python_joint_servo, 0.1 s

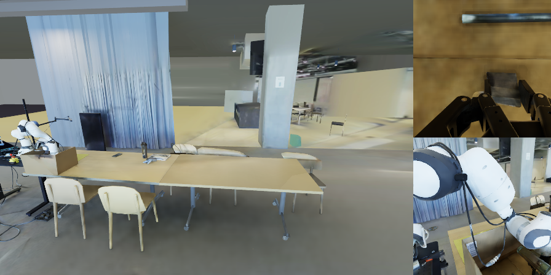R joints -31 53 15 -91 -18 141 -11, 646 -204 41, -2 1 -100, -7 100 1, 37. Camera 2949 -2300 1130, -14 95 -27, 99 14 0
arm.servo_j([-0.541, 0.929, 0.268, -1.595, -0.319, 2.468, -0.200])
arm.gripper.move(0.037)

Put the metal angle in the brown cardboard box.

arm.servo_j([-0.546, 0.922, 0.272, -1.600, -0.318, 2.466, -0.210])
arm.gripper.move(0.000)
